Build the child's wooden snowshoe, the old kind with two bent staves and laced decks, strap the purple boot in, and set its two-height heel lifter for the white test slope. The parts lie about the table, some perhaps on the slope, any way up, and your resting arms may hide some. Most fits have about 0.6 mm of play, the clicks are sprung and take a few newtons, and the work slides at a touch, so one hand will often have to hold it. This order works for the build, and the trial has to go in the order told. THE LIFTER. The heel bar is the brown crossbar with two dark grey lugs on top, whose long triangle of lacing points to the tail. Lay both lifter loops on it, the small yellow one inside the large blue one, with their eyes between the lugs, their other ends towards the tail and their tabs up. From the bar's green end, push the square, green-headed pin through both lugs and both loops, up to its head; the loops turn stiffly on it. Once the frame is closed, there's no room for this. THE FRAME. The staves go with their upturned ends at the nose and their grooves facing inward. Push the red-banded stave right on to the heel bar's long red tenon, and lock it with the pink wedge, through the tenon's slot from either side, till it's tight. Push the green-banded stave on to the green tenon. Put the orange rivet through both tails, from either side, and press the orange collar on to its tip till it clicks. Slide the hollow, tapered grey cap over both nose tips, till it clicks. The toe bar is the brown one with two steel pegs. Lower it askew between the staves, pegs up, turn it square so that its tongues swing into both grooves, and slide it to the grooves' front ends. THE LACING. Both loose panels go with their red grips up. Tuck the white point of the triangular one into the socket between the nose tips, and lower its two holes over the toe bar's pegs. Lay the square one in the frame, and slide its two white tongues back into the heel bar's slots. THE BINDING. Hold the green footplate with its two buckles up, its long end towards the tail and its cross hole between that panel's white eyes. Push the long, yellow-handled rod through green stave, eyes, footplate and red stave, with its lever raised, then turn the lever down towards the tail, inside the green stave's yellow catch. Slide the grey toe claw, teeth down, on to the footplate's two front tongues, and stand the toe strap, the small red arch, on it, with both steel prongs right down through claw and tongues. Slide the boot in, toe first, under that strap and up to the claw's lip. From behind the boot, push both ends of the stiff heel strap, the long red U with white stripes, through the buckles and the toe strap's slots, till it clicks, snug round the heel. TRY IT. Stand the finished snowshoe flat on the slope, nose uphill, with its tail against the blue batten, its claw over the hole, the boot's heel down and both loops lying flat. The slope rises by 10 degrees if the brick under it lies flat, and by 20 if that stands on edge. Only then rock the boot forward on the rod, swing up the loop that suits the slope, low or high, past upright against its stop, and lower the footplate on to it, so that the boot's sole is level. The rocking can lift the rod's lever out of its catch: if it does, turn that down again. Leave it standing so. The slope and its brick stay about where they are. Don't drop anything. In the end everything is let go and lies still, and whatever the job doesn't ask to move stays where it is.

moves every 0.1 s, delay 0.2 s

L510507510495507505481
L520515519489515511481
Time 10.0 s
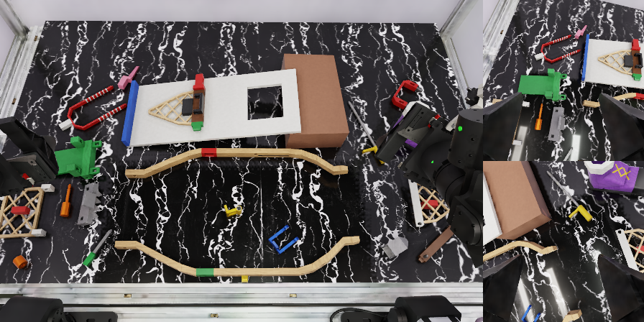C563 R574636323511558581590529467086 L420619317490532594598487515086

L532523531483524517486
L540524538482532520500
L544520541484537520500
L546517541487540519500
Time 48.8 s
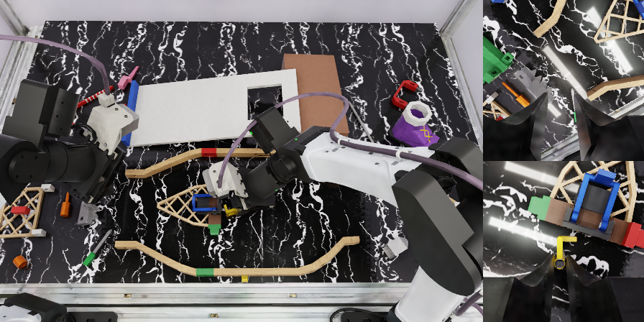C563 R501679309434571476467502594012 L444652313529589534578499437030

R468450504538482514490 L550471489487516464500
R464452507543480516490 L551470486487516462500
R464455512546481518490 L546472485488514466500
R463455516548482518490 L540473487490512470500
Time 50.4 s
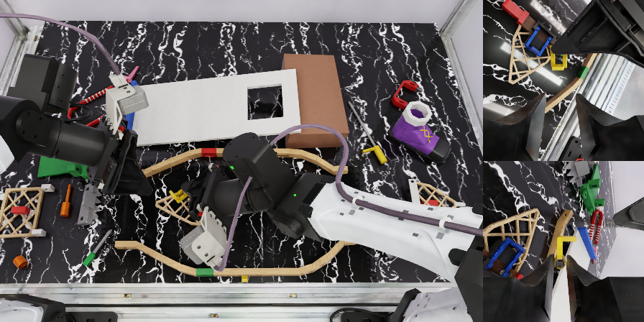C563 R477653309415553504452419534012 L465641309577564505547449428033

R497490503503501502490
R498496502
R498498501
R499499501
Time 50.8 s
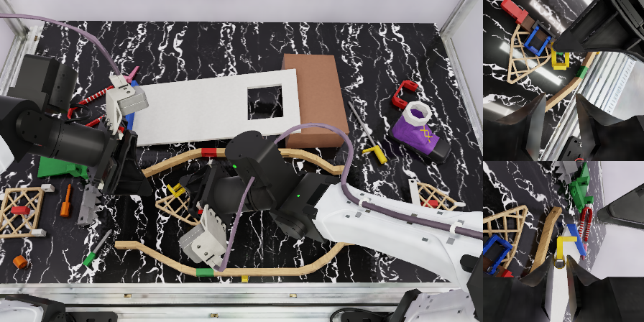C563 R477650310414550507454417531012 L465641309577564505547449428033

R499499501
R499499501
R499499501
R499498501
R499498501
R499499501
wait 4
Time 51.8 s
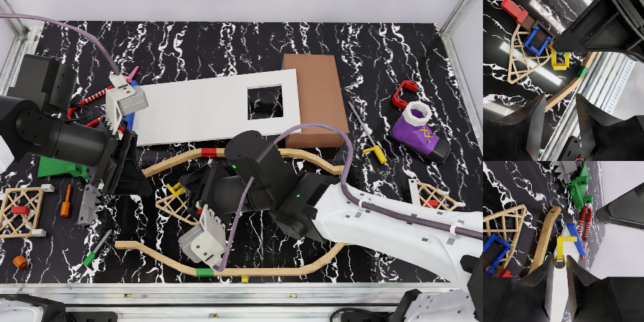C563 R477650311414550507454417530012 L465641309577564505547449428033

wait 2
L508506502499501500500
L514511504
L517513505498502500500
L518517503497501501500
L516520501496500501500
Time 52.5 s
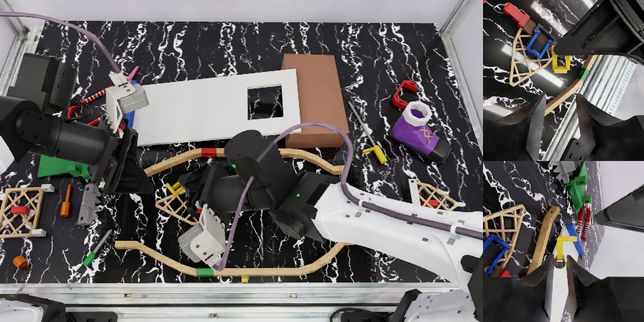C563 R476649311414550507454416530012 L467640310577563506546450427033

L513520499496500501500
L511519499496499502500
L509518500496499502500
L509518499496499502500
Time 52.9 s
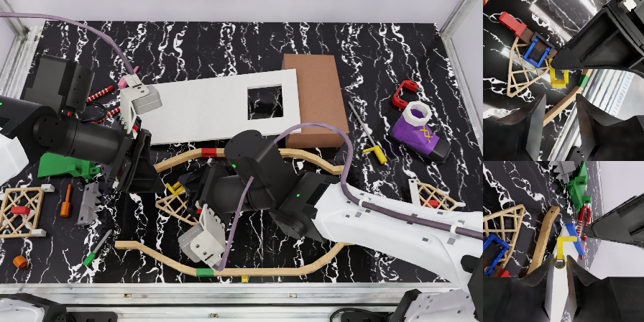C563 R476649311414550507454416530012 L470643311578562505545450426033

L509519498496500502500
L510519498496500502500
L508517497496500503500
L505516498496499503500
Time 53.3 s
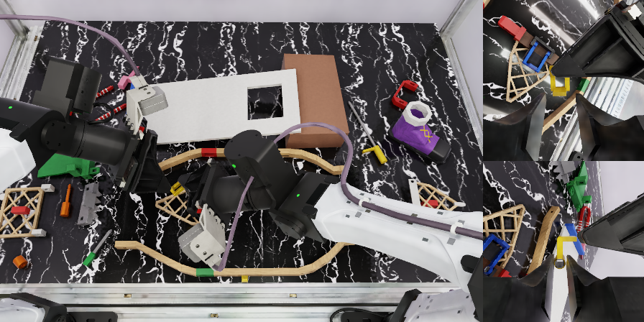C563 R476649311414550507454416530012 L473644311578562505545449426033

L503514497496499503500
L502514497496499502500
L502514496496500502500
L502514496496500502500
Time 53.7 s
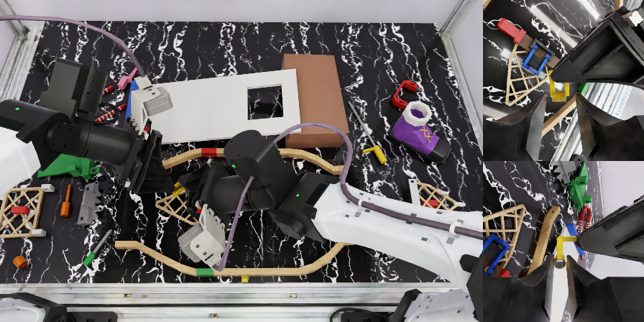C563 R476650311414550507454417530012 L473645312578562506546450427033

L502511496497500502500
L501507498
L500503499
L500500501
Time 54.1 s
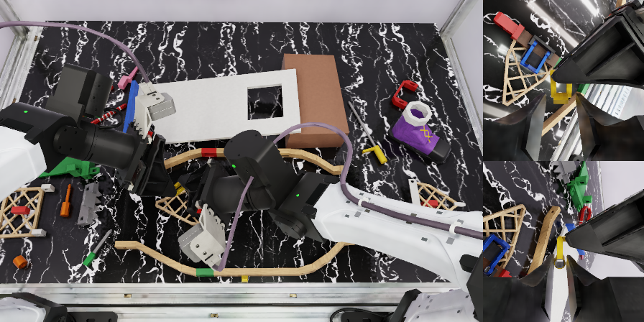C563 R476650311414550507454417530012 L474648311577563504546448428033

hold
hold
L500499500500500500473
L500499500500500500473
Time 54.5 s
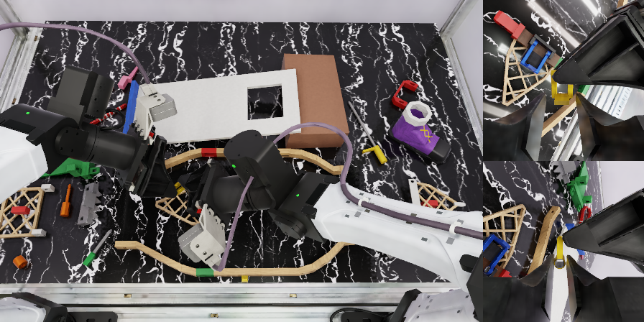C563 R476650311414550507454417530012 L474648311577564504547448428033

L500499500500500500482
L499500500500500501492
L499500500500500501492
L499500500500500501492
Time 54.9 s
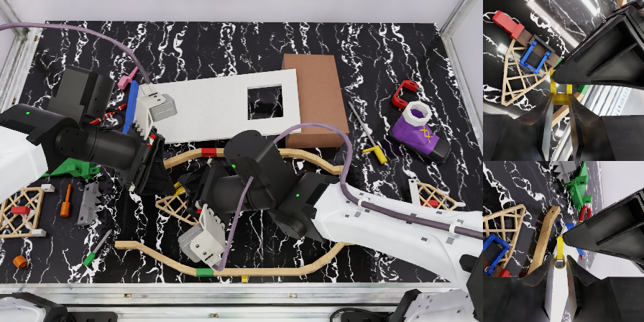C563 R476650311414550507454417530012 L474648310577564504547448429015

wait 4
R500500499499499500518
R500500499499499500518
R500500499499500500516
L502498500
L502497501
L503496501
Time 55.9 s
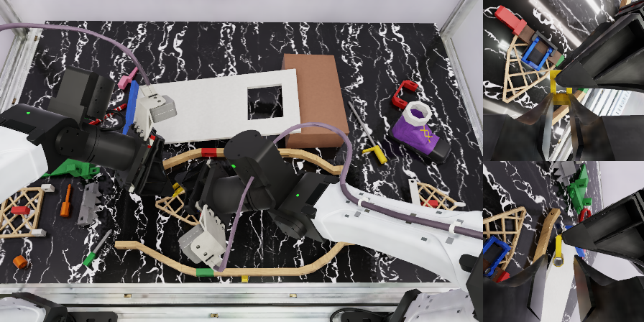C563 R476650310413550506454416530029 L473649310575565504549448430015

L502496501
L502497500
L502498500
R509495501 L502498499
R518490500 L502498499
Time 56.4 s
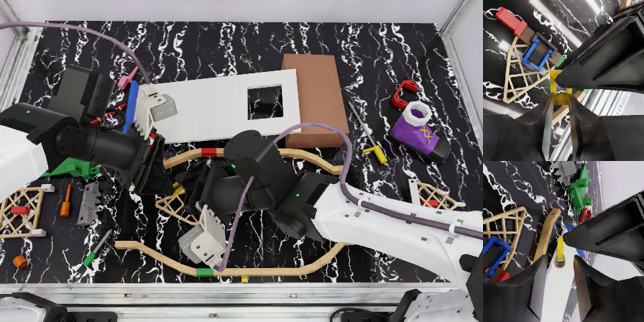C563 R476650310414550506454417530029 L473649311576565504548449429015

R532483498499502500500 L502498499
R544476498499503500500 L502498499
R554484496490513498500 L501499500
R560502493480522495500 L501499500
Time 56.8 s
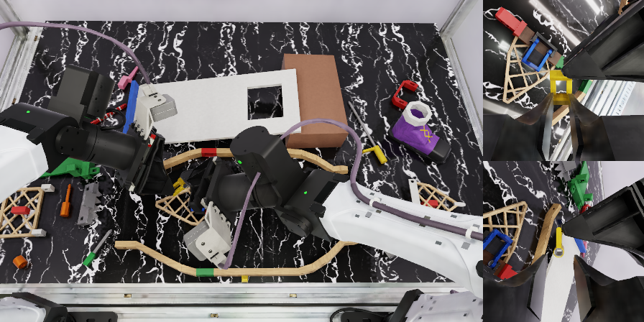C563 R482643312413549509456416532029 L474649311576565504548448429015

R562520492470530492500 L507511501505509505490
R566528496466537491500 L513523503510517511490
R568529500465541492500 L519536505516527517490
R570528500465544493500 L517546507520531522490
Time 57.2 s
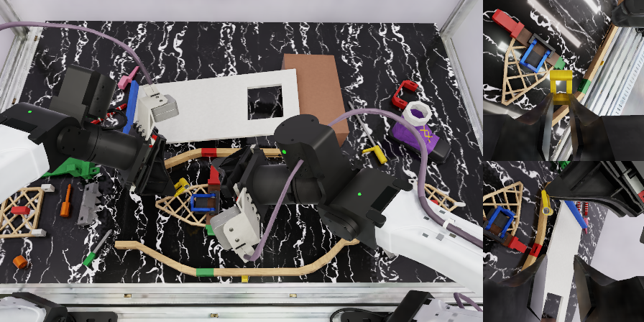C563 R496637311416551519465423553029 L476650310576565500543450425015

R570527500466545495500 L513548510523533524490
R569527499467546496500 L511546512524534524490
R568523498469546498500 L505539513522530521490
R567519498471547500500 L501533512519526519490
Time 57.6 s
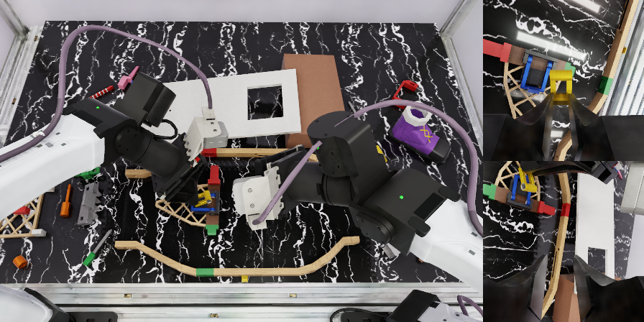C563 R514640313429561534491444582029 L486663310561578488520470407015

R565515498473546502500 L493521510513516514490
R562510499476546503500 L490512509509508510490
R552506499481539503500 L488506507505503507490
R542503498485533502500 L488504505503501506490
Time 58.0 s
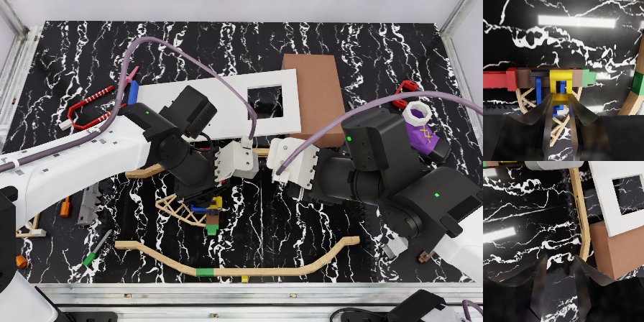C563 R533644314446571545531468589029 L489670311549586487501484401015

R527502497490521501500 L489503504502500506490
R516502497495513500500 L490503504502499506490
R509501498498507500500 L491503503501499505490
R506500500500504500500 L493503502501499504490
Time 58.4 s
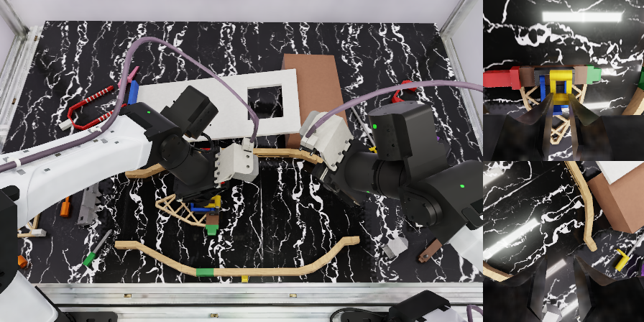C563 R542644314456576548553479582029 L488670312548587488500486401015

R505500500500503499500 L496502501
R505499501 L498501501
R505500501
R504499501
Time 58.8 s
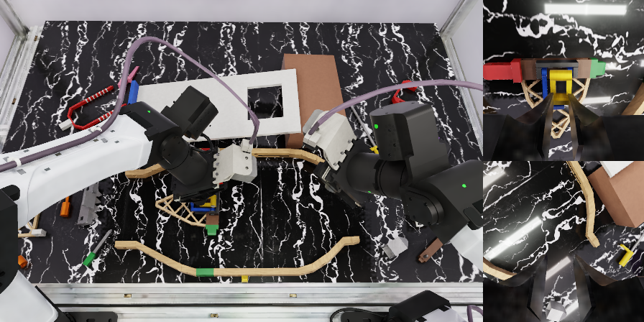C563 R543645313457577548555481581029 L486671312544589489501487401015

R502499501
hold
hold
hold
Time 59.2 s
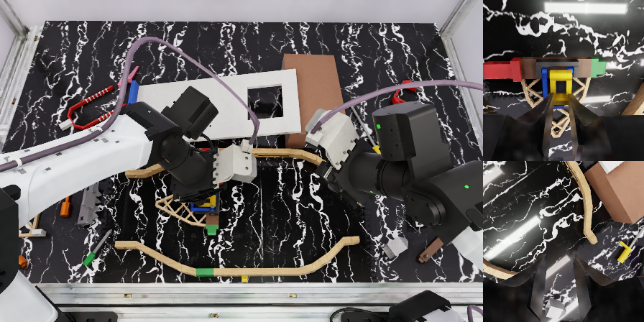C563 R544645313459577549556480580029 L486671312544589489501487401015

hold
L499501500500501499490
L497502501500502498490
L498502500500502498490
L498502499
L499502499
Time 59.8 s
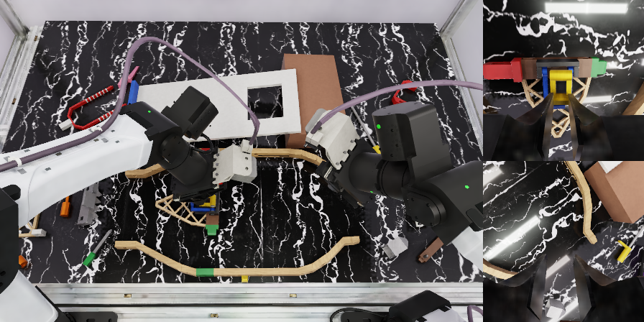C563 R544644313459577549557480580029 L486671313544589489499488401015

L499502498
L499502498
L500502498
L500502497
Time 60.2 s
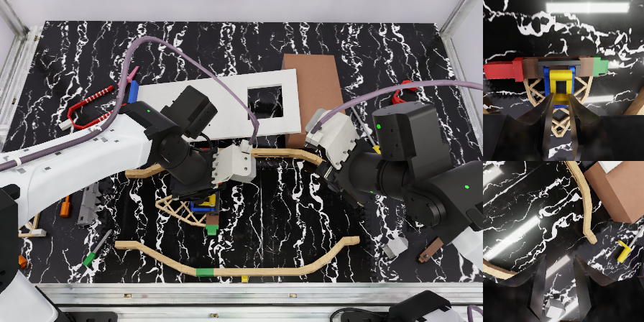C563 R544644313459577549557480580029 L485671313544589489499489401015

L500502497
L500502497
L500501498
hold
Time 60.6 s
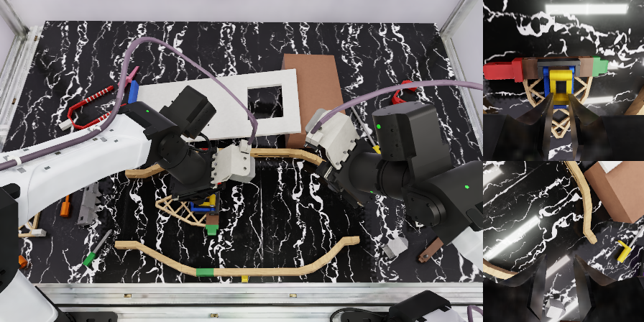C563 R544644313459577549557480580029 L485671313545589488498487401015

hold
hold
hold
L499499500
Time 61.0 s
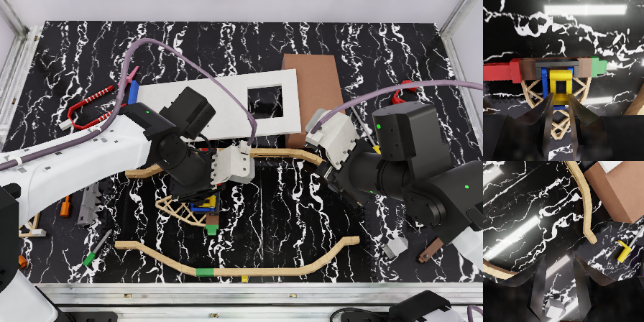C563 R544645313459577549557480580029 L485672313545588488498487401015

L498499501
L498502501
L498504501
L499505500
L500505500
L500504501
L501503501
L501502502
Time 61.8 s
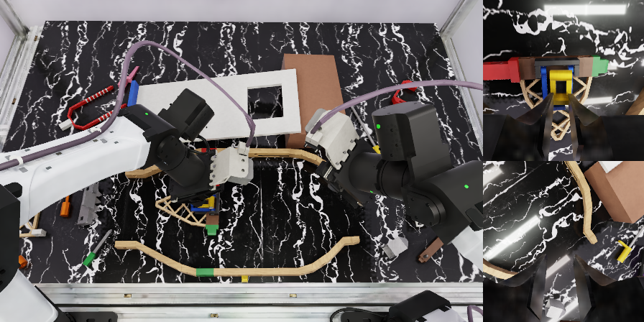C563 R544645313459577549557480580029 L485673312545588488499487401015

L500502502
L500503502
L500503503
L500503503
L500502503
L501503503
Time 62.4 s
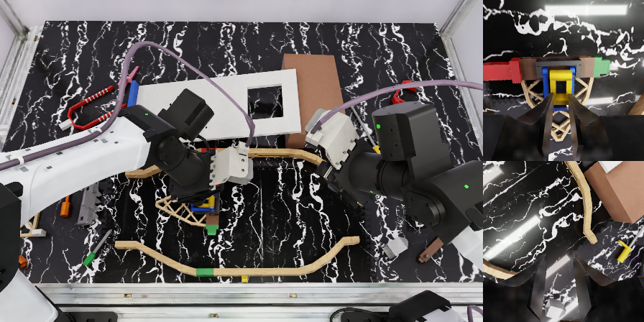C563 R544645313459577549557480580029 L485673313545588488498488401015

L501504503502500500490
L501505503503500499490
L501506502504500499490
L501508501506500498490
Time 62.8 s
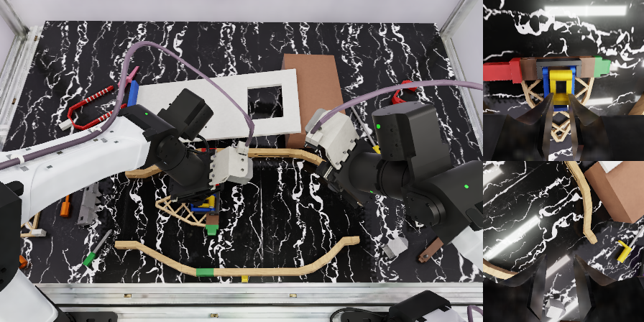C563 R544645313459577549557480580029 L485673313546588488498487401015

L501509501509499497490
L501509501510499497490
L501510502509499497490
L501510502506499500490
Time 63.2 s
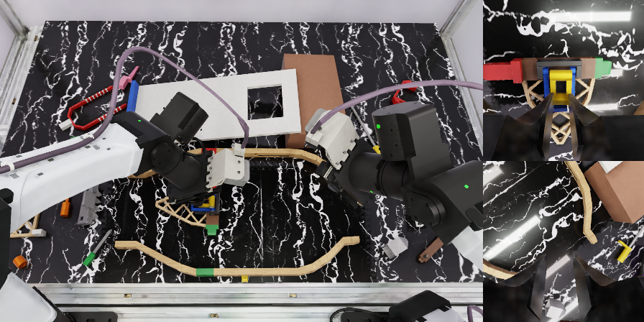C563 R544645313459577549557480580029 L485673313551586494498494400015

L501510502504499501490
L501510503503499502490
L501510502502499503490
L500510502502498504490
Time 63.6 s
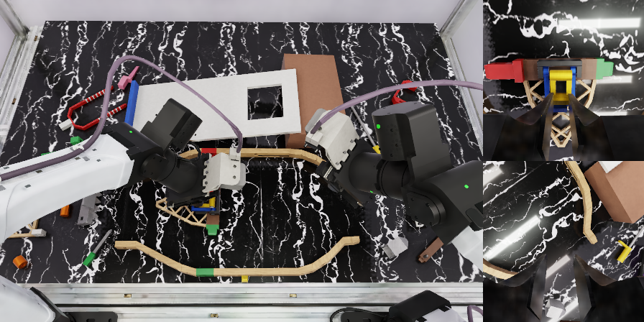C563 R544645313459577549557480580029 L485673313554584497498498400015

L499510501502498504490
L499510501502498504490
L499510501502499504490
L499505501501499503490
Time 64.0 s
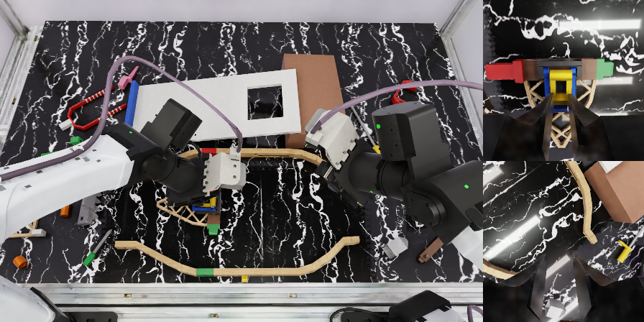C563 R544645313459577549557480580029 L485673313554584497498498400015

L499500501501499502490
L500496500500500501490
L500491500500500500490
L500492500
L500492499
L501492499
L501492498
L501492498
L502492498
L502492500
L503492502
L503493504
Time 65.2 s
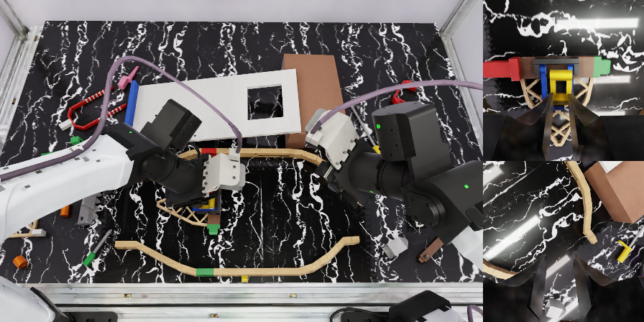C563 R544645313459577549557480580029 L484673312553585495498496400015

L502495503
L502498502
hold
hold
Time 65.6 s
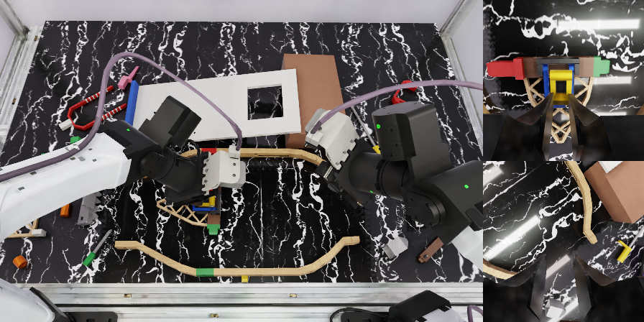C563 R544645313459577549557480580029 L485671313554584497498497400015

hold
L501501501497500503490
L501501501495500506490
L502503500492500509490
L499510496489500513490
L494515491489500512490
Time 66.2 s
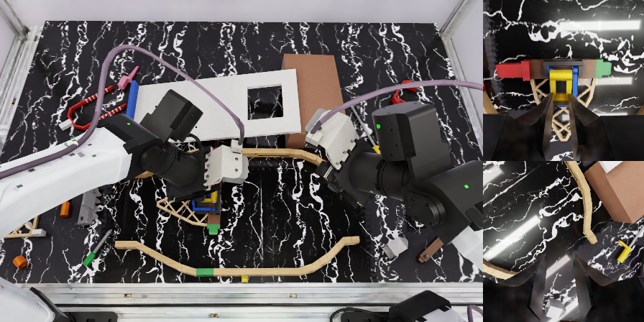C563 R544645313459577549557480580029 L487668315554584497498497400015

L492515489492500510490
L490513490494499508490
L492511493496499507490
L493510495497499506490
